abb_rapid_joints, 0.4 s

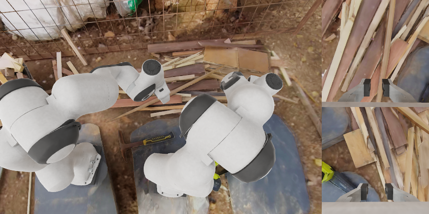R joints -11 12 -28 -140 11 150 -82, 372 -556 180, 0 -1 -100, 98 -17 0, 31. L joints -49 15 6 -135 -3 152 55, 389 -109 173, 4 -3 -100, -77 -64 -1, 20. Camera 80 -170 1098, 22 3 -97, 12 -99 0
T_ROB_R: MoveAbsJ [-10.6,11.9,-28.3,-140.3,10.7,150.4,-82.5], vmax, fine, tool0;
T_ROB_R: g_MoveTo 30.6;
T_ROB_L: MoveAbsJ [-48.6,14.8,5.9,-134.5,-3.1,152.4,55.3], vmax, fine, tool0;
T_ROB_L: g_MoveTo 20.1;

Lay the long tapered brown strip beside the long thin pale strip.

T_ROB_R: g_MoveTo 31.8;
T_ROB_L: MoveAbsJ [-48.9,25.0,2.9,-120.5,-4.4,151.4,57.2], vmax, fine, tool0;
T_ROB_L: g_MoveTo 21.8;
